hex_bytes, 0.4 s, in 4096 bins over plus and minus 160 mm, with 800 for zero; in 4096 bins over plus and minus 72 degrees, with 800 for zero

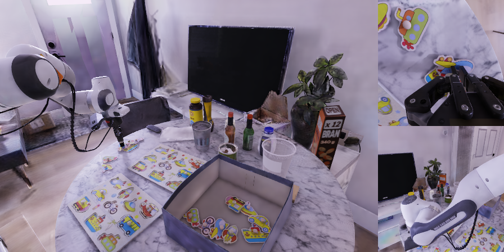R -381 579 910, 6 100 -2, -40 4 92, 12. Camera 599, -3 48 88, 100 6 0

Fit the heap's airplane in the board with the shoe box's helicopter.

6836C45987EF810748FFF
